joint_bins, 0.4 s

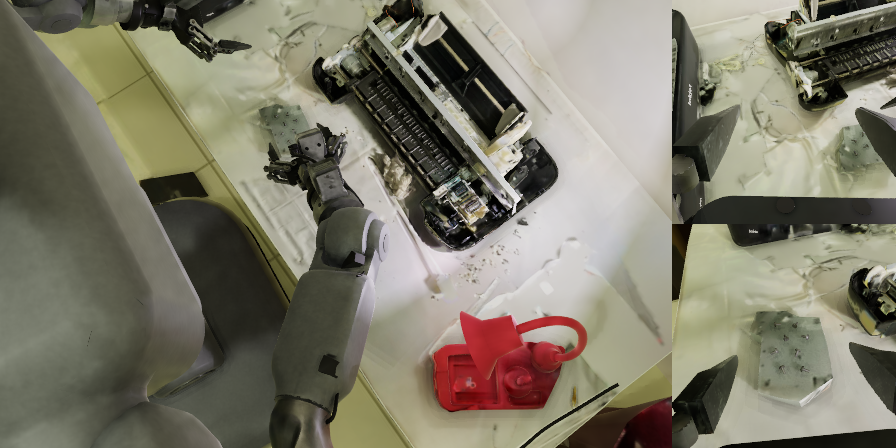R joints -55 74 -18 77 -7 -6 -37, 294 174 56, 7 82 -57, 100 -8 0, 88. L joints 117 -55 -45 -115 -27 4 11, 298 337 185, 79 -21 -58, -26 -96 -2, 88. Camera 168 -204 1103, 10 19 -98, 87 -49 0

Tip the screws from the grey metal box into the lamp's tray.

131 138 125 109 125 138 132 255 128 128 128 128 128 128 128 255
